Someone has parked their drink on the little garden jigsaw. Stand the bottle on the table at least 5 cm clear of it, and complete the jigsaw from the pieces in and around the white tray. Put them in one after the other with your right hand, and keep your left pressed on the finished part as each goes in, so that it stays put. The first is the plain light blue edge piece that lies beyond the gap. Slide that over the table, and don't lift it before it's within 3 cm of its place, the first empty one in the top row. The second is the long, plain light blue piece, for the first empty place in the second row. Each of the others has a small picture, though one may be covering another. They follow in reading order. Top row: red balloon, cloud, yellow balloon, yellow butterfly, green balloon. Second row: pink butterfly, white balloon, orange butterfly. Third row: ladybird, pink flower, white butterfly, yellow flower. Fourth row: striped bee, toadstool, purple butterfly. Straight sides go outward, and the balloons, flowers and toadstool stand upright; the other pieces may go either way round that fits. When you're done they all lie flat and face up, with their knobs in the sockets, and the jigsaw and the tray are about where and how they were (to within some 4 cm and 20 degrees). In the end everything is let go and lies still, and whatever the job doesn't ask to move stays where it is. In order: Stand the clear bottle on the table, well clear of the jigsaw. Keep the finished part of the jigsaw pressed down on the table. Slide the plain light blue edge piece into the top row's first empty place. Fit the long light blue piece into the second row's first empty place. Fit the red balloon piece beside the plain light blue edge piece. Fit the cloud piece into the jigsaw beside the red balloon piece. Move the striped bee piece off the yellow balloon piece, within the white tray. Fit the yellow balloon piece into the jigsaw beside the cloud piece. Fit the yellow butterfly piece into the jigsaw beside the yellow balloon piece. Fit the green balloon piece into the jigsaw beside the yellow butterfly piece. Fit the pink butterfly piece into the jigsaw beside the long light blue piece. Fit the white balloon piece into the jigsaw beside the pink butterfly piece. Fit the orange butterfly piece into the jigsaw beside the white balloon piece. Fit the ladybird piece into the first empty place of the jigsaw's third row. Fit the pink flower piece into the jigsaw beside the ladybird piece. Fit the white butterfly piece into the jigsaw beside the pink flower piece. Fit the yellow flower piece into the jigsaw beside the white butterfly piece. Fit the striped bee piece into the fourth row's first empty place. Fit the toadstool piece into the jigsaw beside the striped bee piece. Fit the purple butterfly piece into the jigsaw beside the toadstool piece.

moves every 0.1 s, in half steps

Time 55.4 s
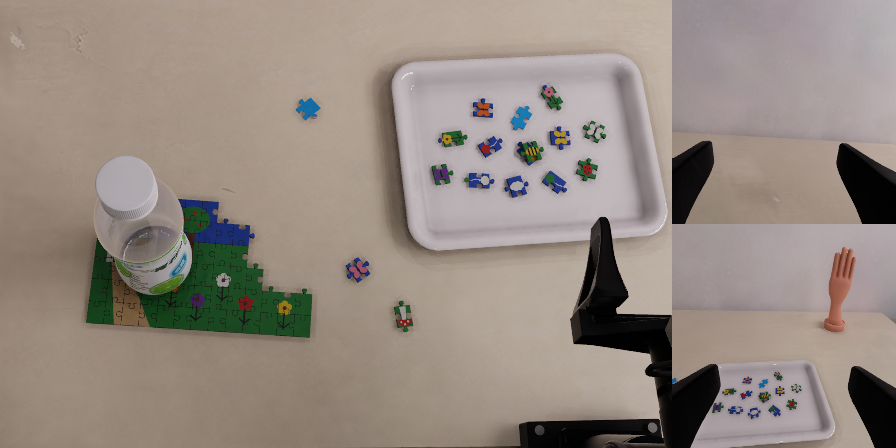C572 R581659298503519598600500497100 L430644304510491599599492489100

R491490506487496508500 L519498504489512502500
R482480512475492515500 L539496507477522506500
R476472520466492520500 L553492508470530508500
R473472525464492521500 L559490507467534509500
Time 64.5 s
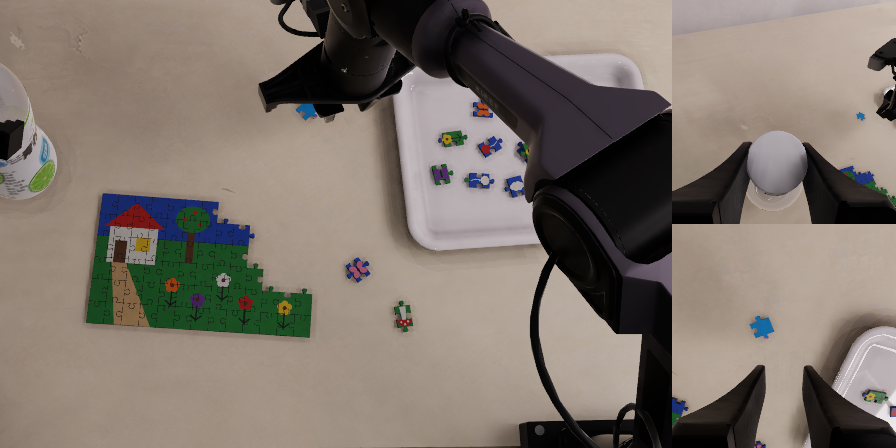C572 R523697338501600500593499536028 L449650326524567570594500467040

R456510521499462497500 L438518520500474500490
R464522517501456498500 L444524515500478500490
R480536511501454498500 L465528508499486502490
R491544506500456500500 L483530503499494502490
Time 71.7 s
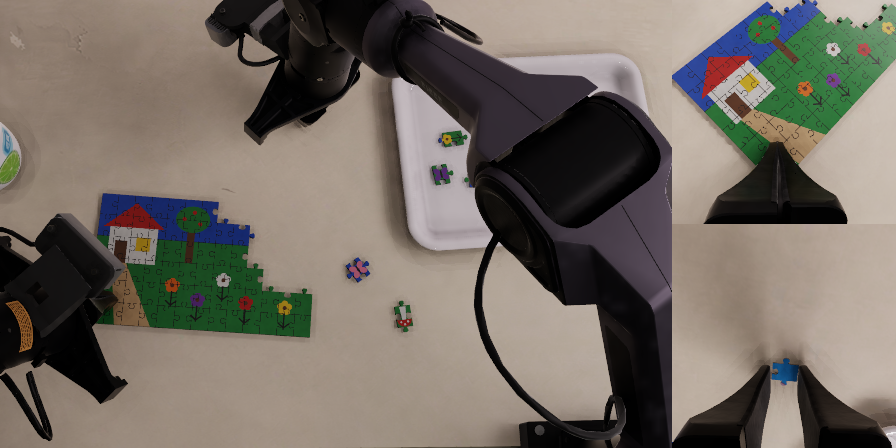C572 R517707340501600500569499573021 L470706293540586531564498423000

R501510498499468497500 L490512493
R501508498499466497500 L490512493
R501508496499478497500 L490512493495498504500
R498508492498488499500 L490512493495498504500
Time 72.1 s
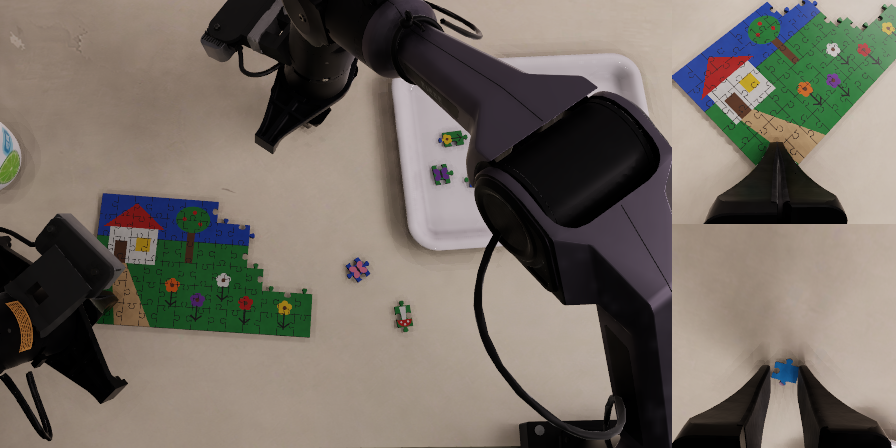C572 R517707340501600500557499582021 L470706293540586532564498423000

R493508485 L489512495495498504500
R486508481 L490512493495498504500
R484506474 L490512493495498504500
R482506470 L490512493495498507500
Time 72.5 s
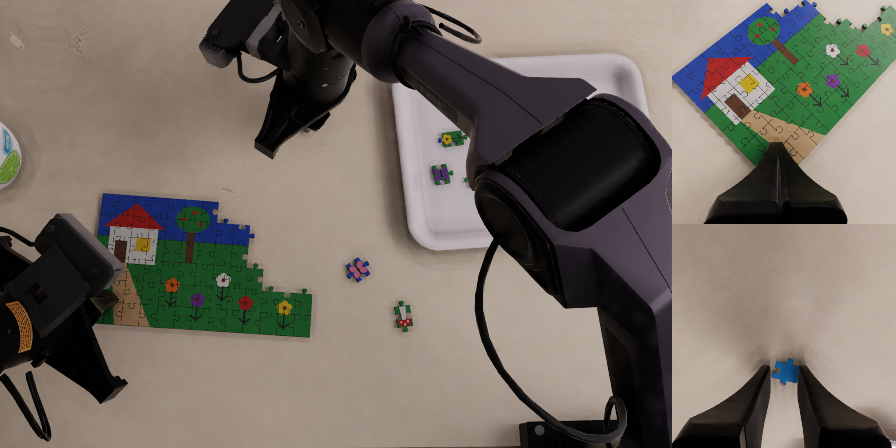C572 R517707339501600501556499583021 L470706293541586532564498423000

R480506466 L490512493495498507500
R480506466 L488512492495498507500
R480506466 L488512492494498505500
R481506467 L488512492494498505500
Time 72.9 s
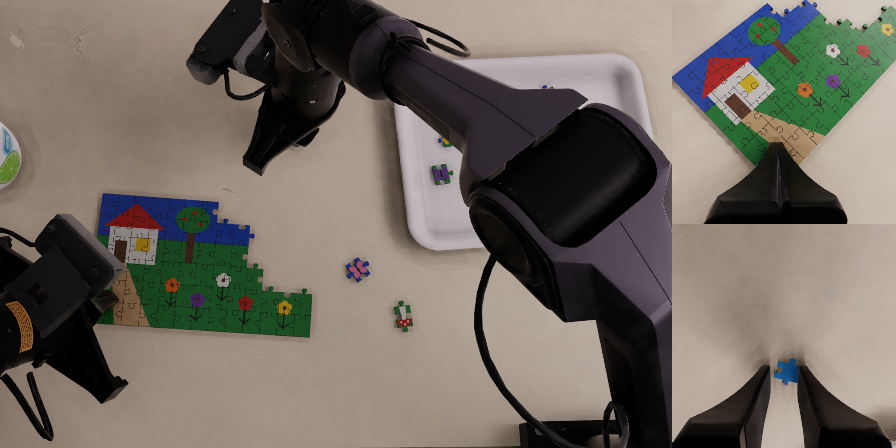C572 R514707335501600501556499583021 L470706293541586532564498423000

R481506467 L488512492494498505500
R481506467 L488514492494498505500
R480506466 L487514494494498505500
R480506466 L487512494494498505500
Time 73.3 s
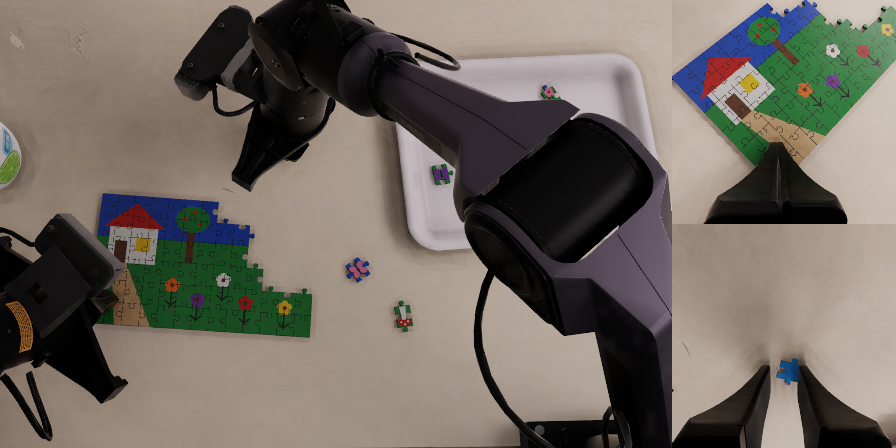C572 R512707332501600501556498583021 L470706293541586532564498423000

R480506466 L488512492494500505500
R481506467 L488512492495500507500
R481506467 L488514492495498507500
R481506467 L488514492495498507500
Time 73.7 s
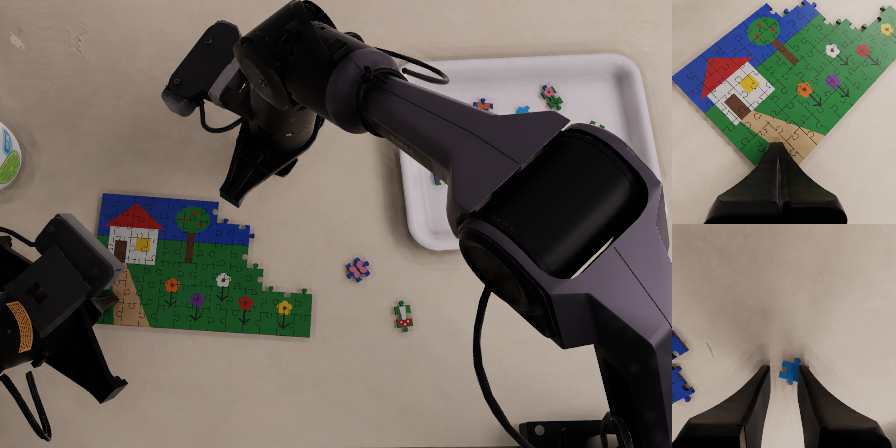C572 R509707328501600501556498583021 L470706293541586532564498423000

R480506466 L488512492494498505500
R480506466 L488512492494498505500
R481506465 L488512492494498505500
R482506466 L487514494494498505500
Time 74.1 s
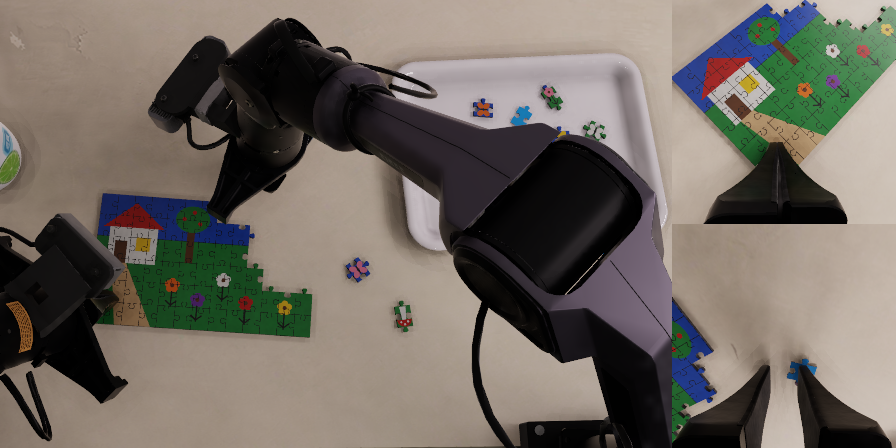C572 R507707324501600501555498583021 L470706293541586532564498423000

R482506466 L487514494494498505500
R483506469 L488512492495498507500
R487506474 L488512492495498507500
R487506476 L488512492495498507500
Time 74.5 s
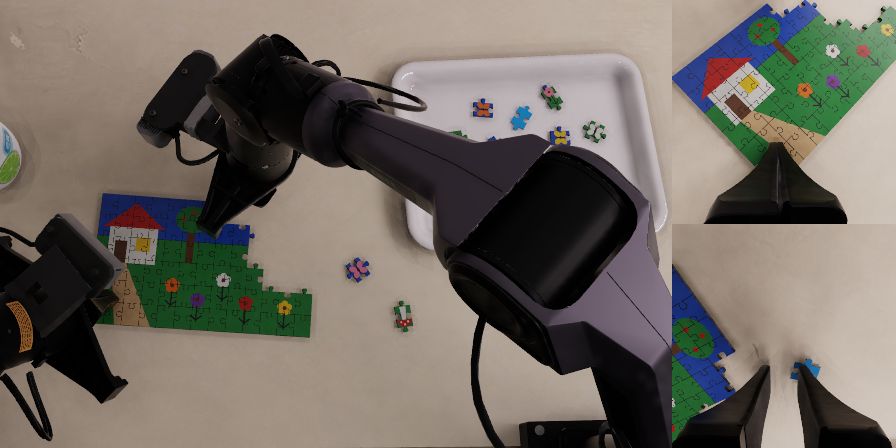C572 R505707321502600501556498583021 L470706293541586532564498423000

R487506476 L488514492494498505500
R487506474 L488514492494498505500
R488506475 L488512492494498505500
R489508478 L488512492494498505500
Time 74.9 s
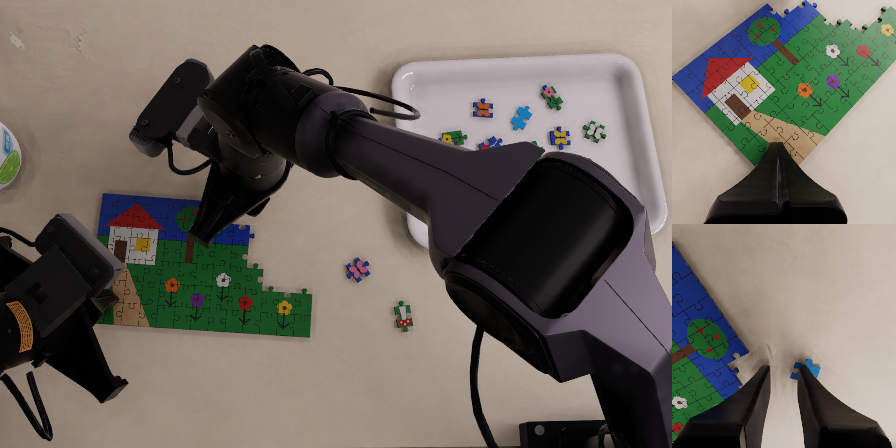C572 R503707319501600501556498583021 L470706293541586532564498423000

R491508482 L487512494494498505500
R494508484 L488514492494498505500
R495508487 L488514492495500507500
R496508488 L488512492495498507500
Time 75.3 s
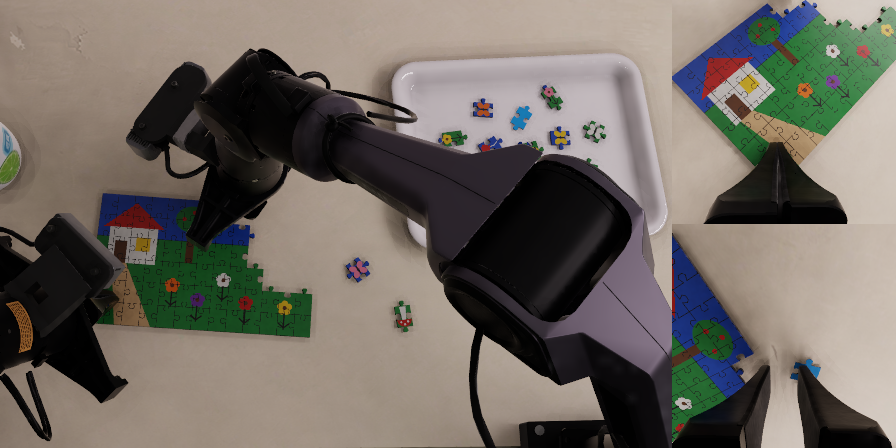C572 R503707319501600502556498583021 L470706293541586532564498423000

R496508488 L488512492495498507500
R496506488 L488512492494498505500
R498506489 L488512492494498505500
R500506490 L488514492494498505500
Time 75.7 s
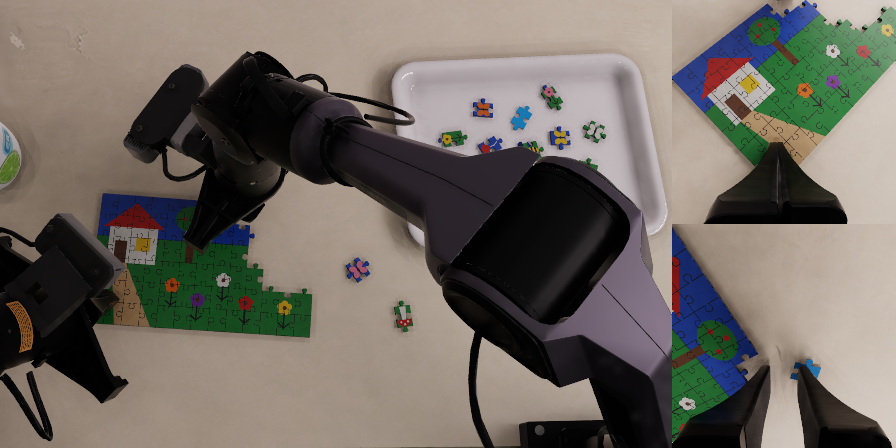C572 R502707318501600502556498583021 L470706293541586532564498423000

R500506493 L488514492495500507500
R502506494 L488512492494498505500
R501506496 L488512492494498505500
R501504496 L487512494494498505500
R502504497 L488514492495498507500
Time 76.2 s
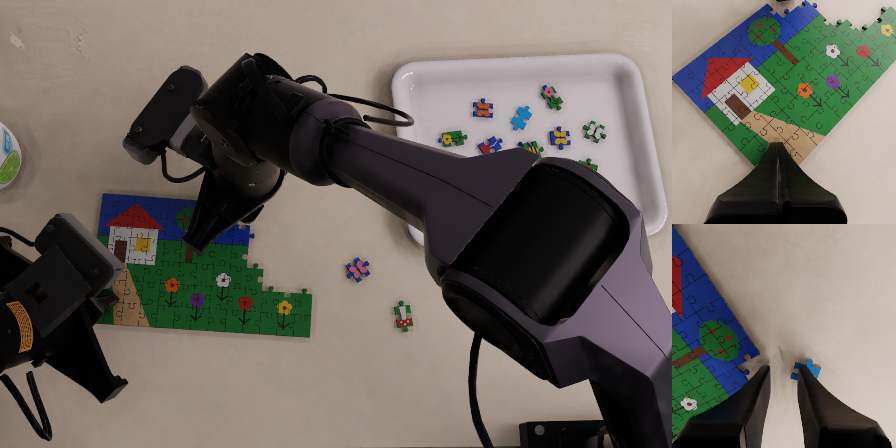C572 R502707318501600502556498583021 L470706293541586532564498423000

R502504497 L488514492495498507500
R502504497 L488512492495500507500
R502504497 L488512492494500505500
R502504497 L488512492494500505500
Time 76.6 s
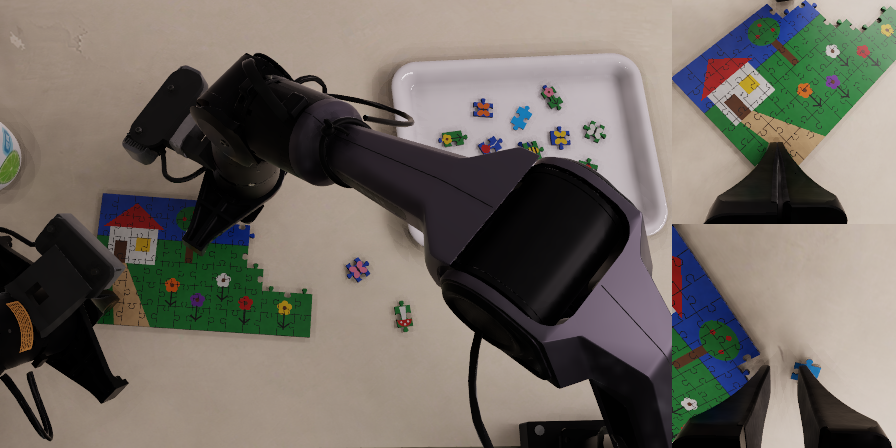C572 R502708318501600501556498583021 L470706294541585532564498423000

R502504497 L488514492494498505500
R502504497 L487514494494498505500
L488512492495498507500
R501502498 L488512492495498507500
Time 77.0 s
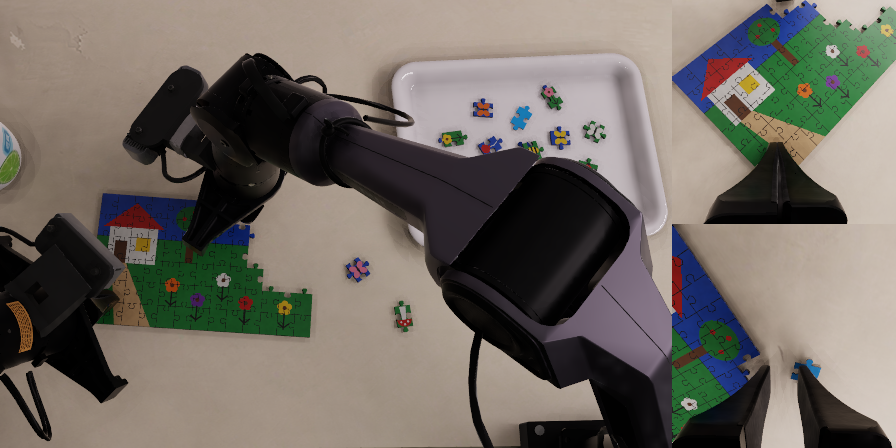C572 R502708318501600502556498583021 L470706294541585532564498423000

R501504498 L488512492495498507500
R502504497 L488512492494498505500
R502502497 L488512492494498505500
R501502498 L488512492494500505500
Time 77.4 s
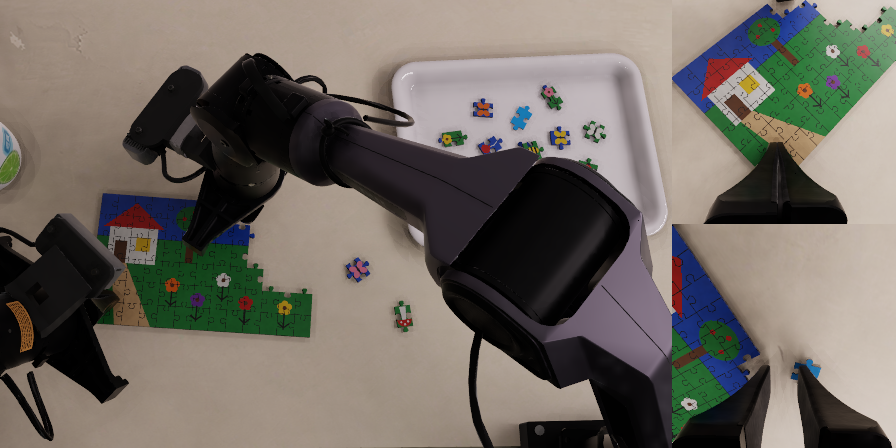C572 R502708318501600502556498583021 L470706294541585532564498423000

R501490498 L488512492494500505500
R501476498 L488512492494500505500
R501446498 L488512492495498507500
R500418500 L488512492495498507500
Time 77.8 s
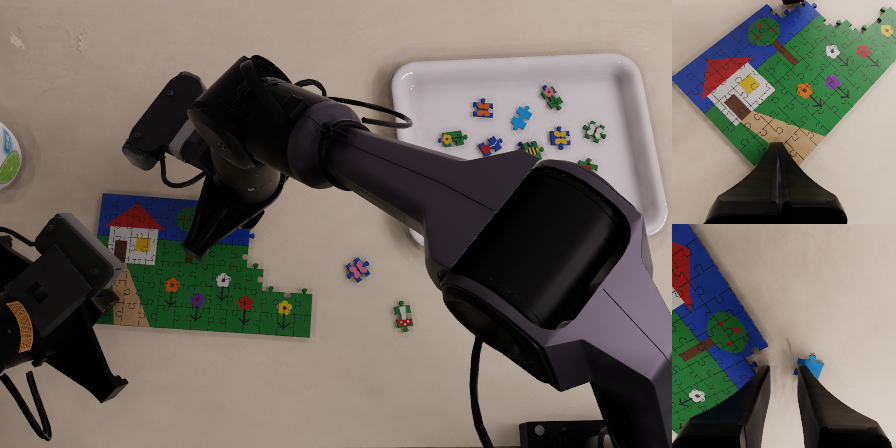C572 R503706315503600498555500583021 L470706294541585532564498423000

R498422510503500502540 L488512492495498507500
R491434523505500506540 L488512492494498505500
R492454526508500506540 L488512492494500505500
R495464525508502506540 L488512492494500505500
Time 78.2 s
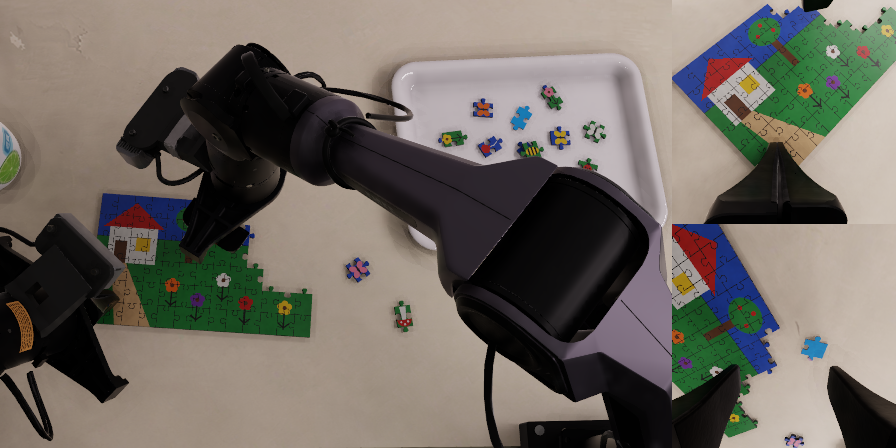C572 R503701313504600496555501583076 L470706294541585532564498423000

R493466527508502506532 L488512492495500507500
R493466527510500507515 L488512492495500507500
R493466527510500507500 L488512492495498507500
R495470525508500506500 L488512492494498505500
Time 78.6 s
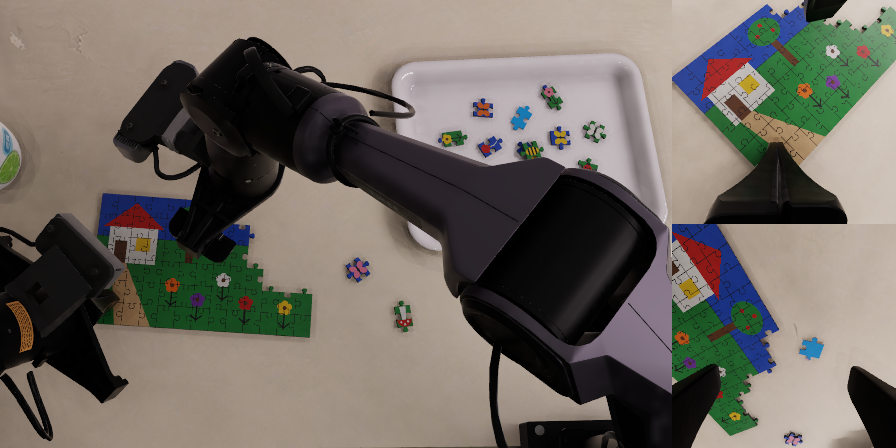C572 R502699315502600498555500583099 L470706294541585532564498423000

R499482519505502503500 L488512492494498505500
R502492511 L487512494494498505500
R504498505 L488512492495500507500
L488512492495500507500
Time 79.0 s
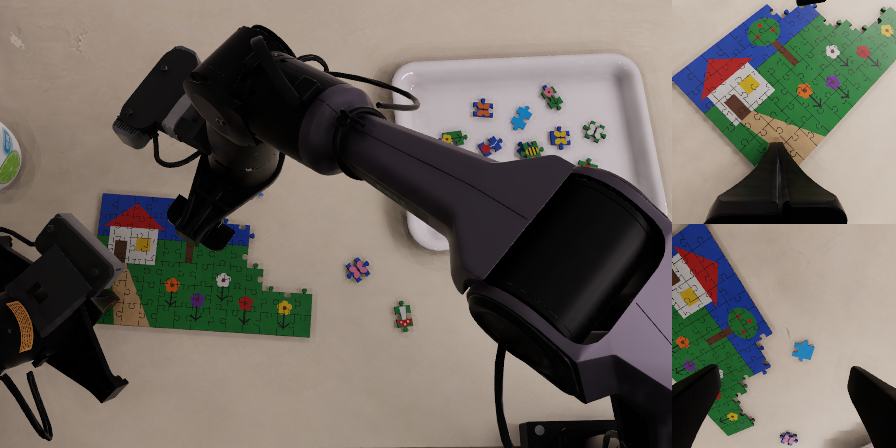C572 R501697316501600499556500583099 L470706294541585532564498423000

L488512492495500507500
L488512492494498505500
L488512492494498505500
L488512492494498505500
L488512492494498505500
R504510505500510500460 L488512492494498505500
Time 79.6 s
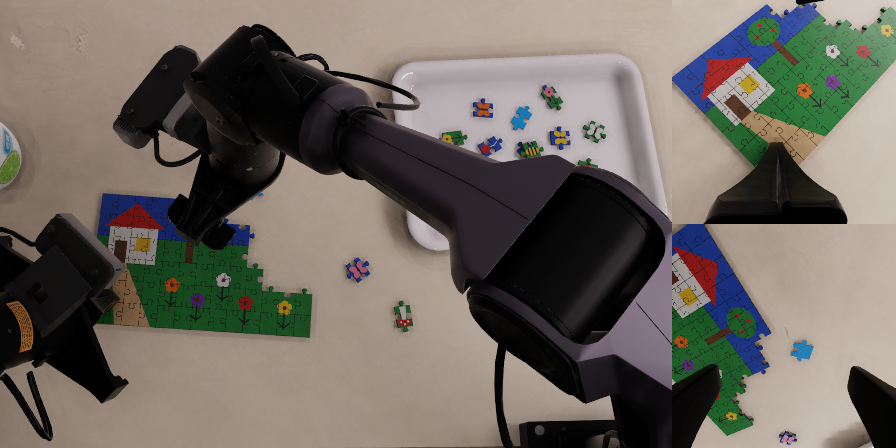C572 R502697317501600500556500583092 L470706294541585532564498423000

R508520510500518500460 L488512492494498505500
R509526511500522500460 L488512492494498505500
R508526506500516500463 L488512492495498507500
R509530504498514499476 L488512492495498507500
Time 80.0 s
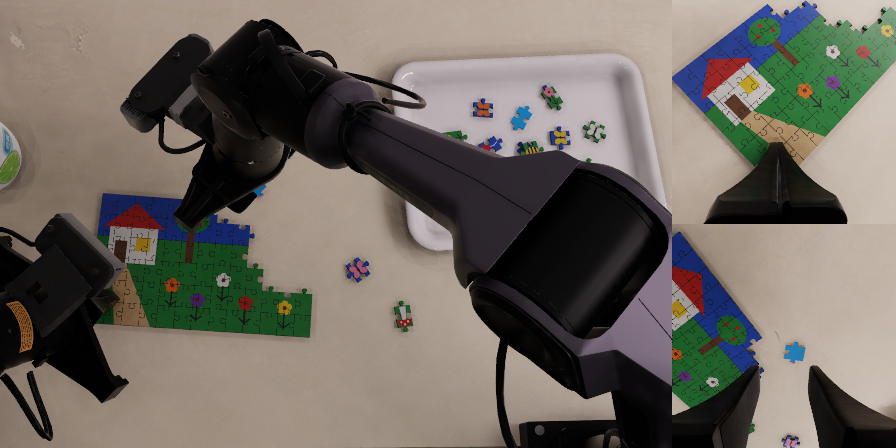C572 R502698319500600501564499577034 L470706294541585532564498423000

R510534502497514498491 L488512492495500507500
R512536504497514498500 L488512492494500505500
R512536504497516498500 L488512492494500505500
R512536501497516498500 L488512492494500505500
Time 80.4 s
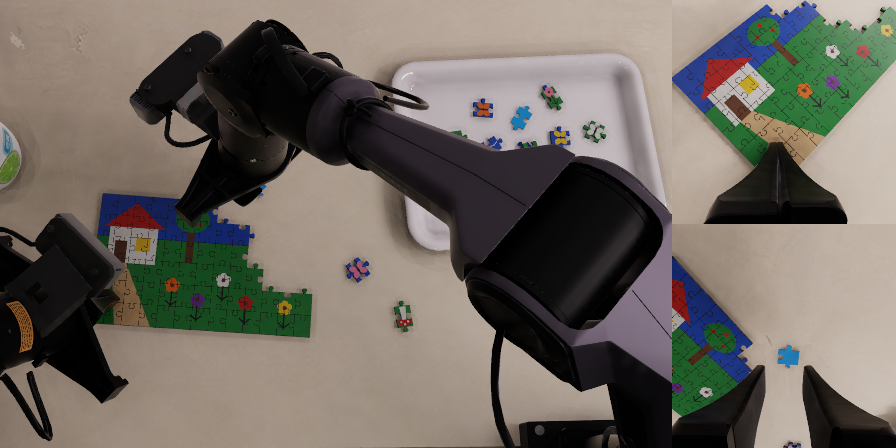C572 R503700320500600501569499572029 L470706294541585532564498423000

R510532500497512498500 L488512492494498505500
R508526498497508498500 L488512492495498507500
R508522496 L488512492495498507500
R506520495 L488512492495500507500
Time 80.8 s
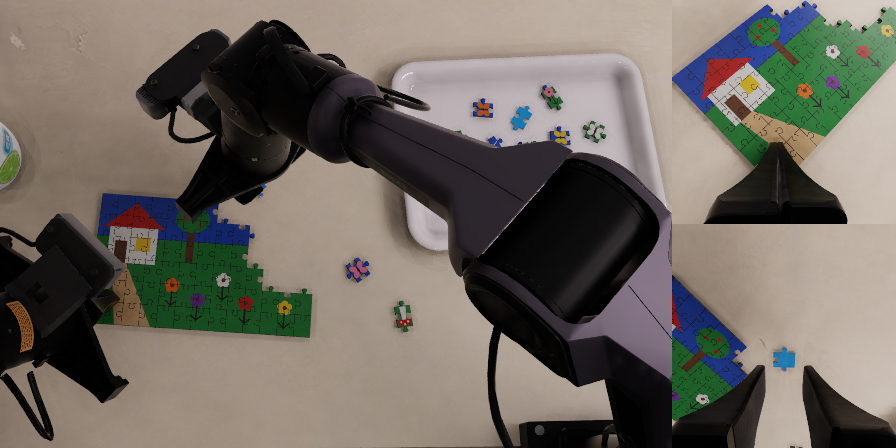C572 R504701320500600500572499569029 L470706294541585532564498423000

R505520493 L488512492494498505500
R505520493 L488512492494498505500
R503518495 L488512492494500505500
R502510497 L488512492494500505500
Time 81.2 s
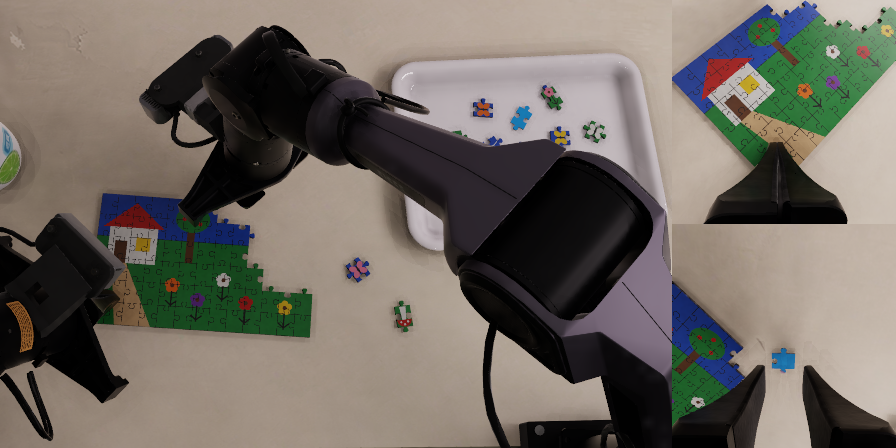C572 R504703320502600500572499569029 L470706294541585532564498423000

R499504497 L488512492494500505500
L488512492495498507500
L488512492495498507500
L488512492495498507500
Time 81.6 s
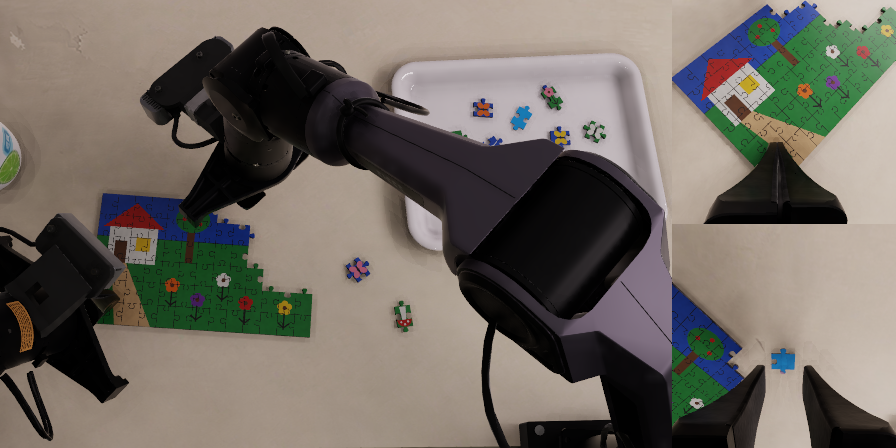C572 R505704320502600499572499569029 L470706294541585532564498423000

L488512492494498505500
L488512492494500505500
R498510499 L488512492494500505500
R496518499 L488512492495500507500
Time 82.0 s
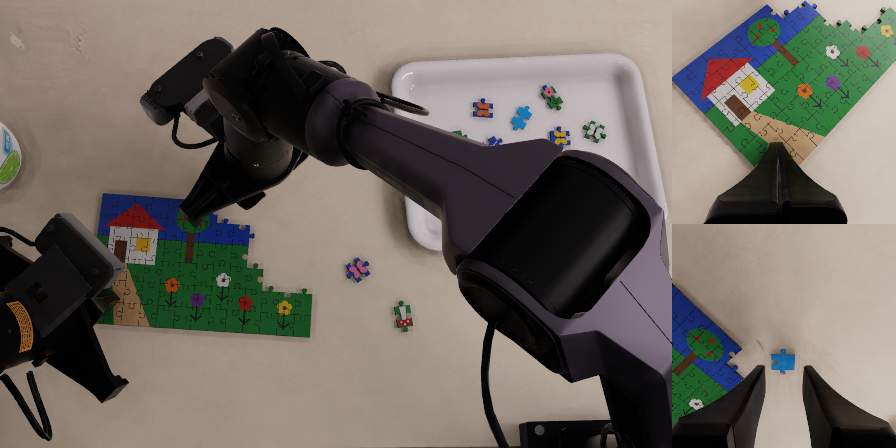C572 R505704320502600500573499569029 L470706294541585532564498423000

R497520501 L488512492495500507500
R498520499 L488512492495498507500
R498518499 L488512492494498505500
R497514498 L488512492494498505500
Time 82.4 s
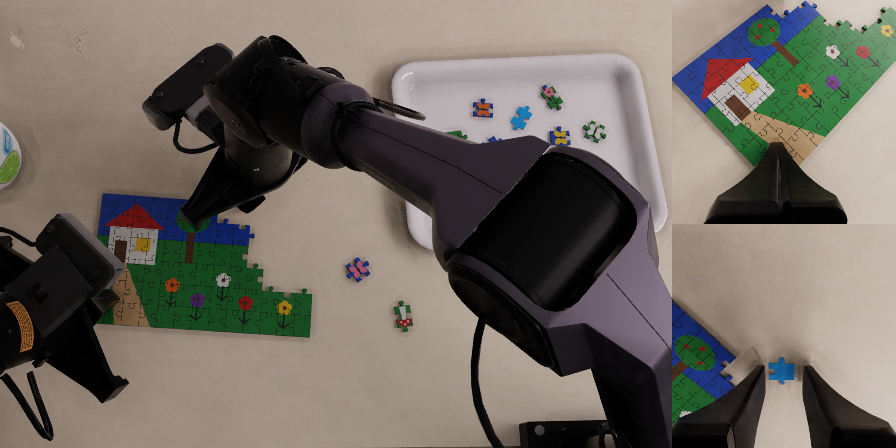C572 R505707320502600499573499569029 L470706294541585532564498423000

R497510498500500500492 L487512494494498505500
R497504498500500500492 L488512492495500507500
L488512492495500507500
L488512492495500507500
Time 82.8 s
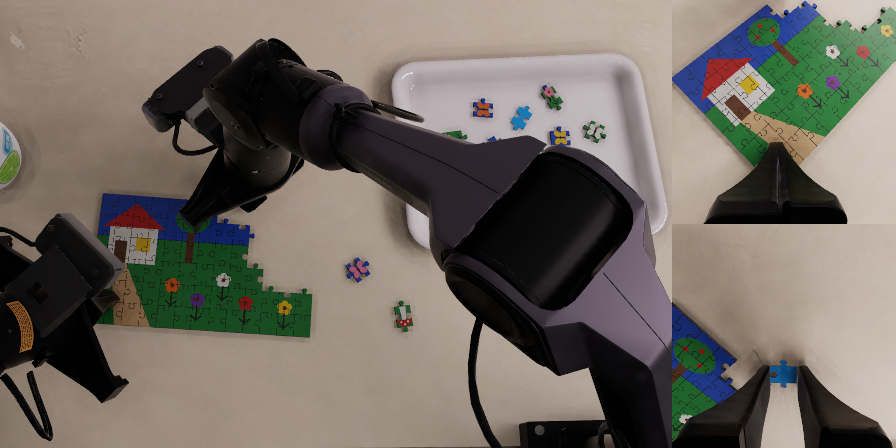C572 R504708320502600499573499568021 L470706294541585532564498423000

L488512492494498505500
L488512492494498505500
R498502499500490500500 L488512492494498505500
R498502499500478500500 L488512492494498505500
R495502494500480500500 L488512492495498507500
R492502490500486500500 L488512492495498507500
